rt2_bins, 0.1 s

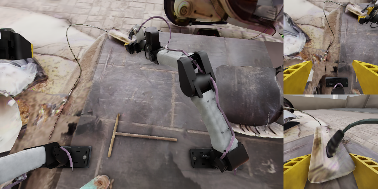R 622 54 32, 66 69 -29, 73 -69 1, 82. L 281 349 304, 47 -2 -89, -2 -100 1, 94. Camera 54 -10 548, 39 1 -92, 1 -100 0

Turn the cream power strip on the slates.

0 118 129 129 128 128 119 105 128 128 128 128 128 128 0
